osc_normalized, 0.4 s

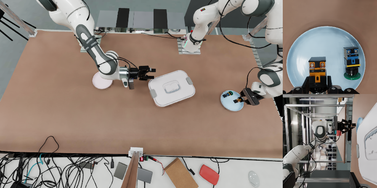R 477 113 299, 1 100 -1, 0 -1 -100, 89. L 576 823 93, -1 0 -100, -95 -32 1, 32. Camera 835 27 933, -33 0 -95, -2 100 0

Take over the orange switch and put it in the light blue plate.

[0.000, 0.000, 0.000, 0.000, 0.000, 0.000, -1.00, 0.010, 0.029, -0.150, 0.000, 0.000, 0.000, 0.99]
